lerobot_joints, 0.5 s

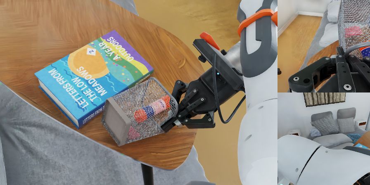R joints -68 52 2 -56 40 57 47, 386 -442 53, 23 87 -43, 96 -27 -3, 3. Camera 119 -84 760, 42 -43 -80, -71 -70 0
{"j1.pos": -67.6, "j2.pos": 52.2, "j3.pos": 1.6, "j4.pos": -56.5, "j5.pos": 39.9, "j6.pos": 57.4, "j7.pos": 47.0, "grip.pos": 3}

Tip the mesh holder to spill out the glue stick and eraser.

{"j1.pos": -61.2, "j2.pos": 32.3, "j3.pos": -0.1, "j4.pos": -82.3, "j5.pos": 39.8, "j6.pos": 70.5, "j7.pos": 45.1, "grip.pos": 0}
